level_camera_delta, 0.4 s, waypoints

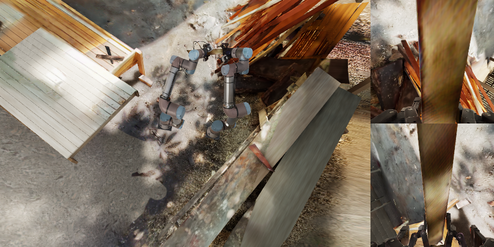R 386 1347 1183, -59 62 52, 9 68 -72, 88. L 318 1408 1233, 53 58 62, -9 -69 72, 49. Camera 1822, 7 93 36, 100 -8 0

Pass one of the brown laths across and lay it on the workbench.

R497500500500499500499 L499491490500500500460
